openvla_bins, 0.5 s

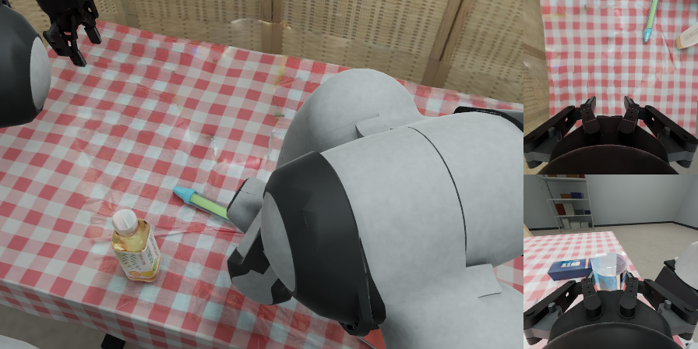R 228 220 873, 81 57 15, -43 75 -51, 54. L -343 -247 1042, 17 60 79, -27 79 -54, 58. Camera 927, 0 -56 -83

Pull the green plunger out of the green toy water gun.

128 129 129 128 129 129 255 128 128 128 128 128 128 175
